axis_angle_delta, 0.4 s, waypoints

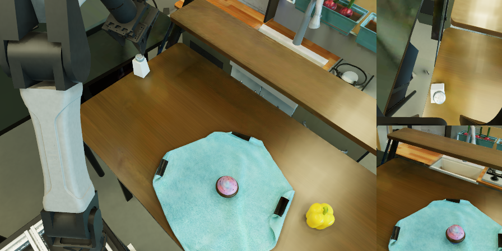R 349 318 119, 39 11 -91, 27 -96 0, 64. Camera 68 -212 619, 37 41 -83, 74 -67 0

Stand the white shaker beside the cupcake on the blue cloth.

position: 0.8 1.1 -2.5; rotation: -0.68 -0.73 -0.03 1.1; gripper: 6.4
